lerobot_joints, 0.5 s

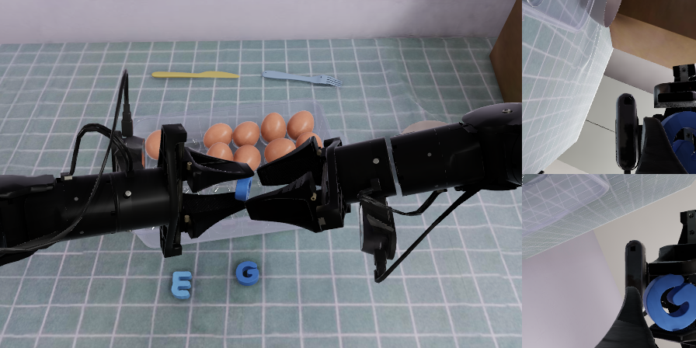R joints 25 101 -64 89 59 83, 302 49 183, 3 94 -34, -91 17 38, 59. L joints -10 84 -46 -90 56 16, 313 79 179, 34 -90 -28, 37 -14 92, 32. Camera 48 48 543, 61 1 -79, 0 -100 -2
{"right_j1.pos": 24.8, "right_j2.pos": 100.5, "right_j3.pos": -63.6, "right_j4.pos": 88.8, "right_j5.pos": 58.8, "right_j6.pos": 83.3, "right_grip.pos": 59, "left_j1.pos": -9.6, "left_j2.pos": 83.6, "left_j3.pos": -45.9, "left_j4.pos": -89.6, "left_j5.pos": 55.9, "left_j6.pos": 15.6, "left_grip.pos": 32}

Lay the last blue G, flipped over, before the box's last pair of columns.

{"right_j1.pos": 26.1, "right_j2.pos": 102.4, "right_j3.pos": -65.1, "right_j4.pos": 90.1, "right_j5.pos": 57.1, "right_j6.pos": 82.1, "right_grip.pos": 60, "left_j1.pos": -9.6, "left_j2.pos": 83.6, "left_j3.pos": -45.9, "left_j4.pos": -89.6, "left_j5.pos": 55.9, "left_j6.pos": 15.4, "left_grip.pos": 27}
